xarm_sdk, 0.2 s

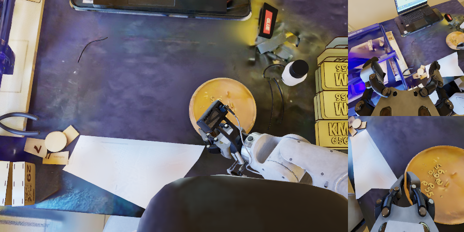R 332 -20 40, 32 71 -63, 81 -55 -20, 5. L 358 440 311, 77 -32 -56, -40 -92 -2, 120. Camera 176 38 991, 19 2 -98, 8 -100 0
right.set_servo_cartesian([332.2, -19.6, 39.9, -162.1, -48.4, 42.3])
right.set_gripper_position(34)
left.set_servo_cartesian([358.1, 439.6, 310.8, -177.4, -56.2, -25.9])
left.set_gripper_position(850)

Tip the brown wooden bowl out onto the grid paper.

right.set_servo_cartesian([333.0, -15.4, 63.2, -159.6, -48.4, 39.4])
right.set_gripper_position(0)
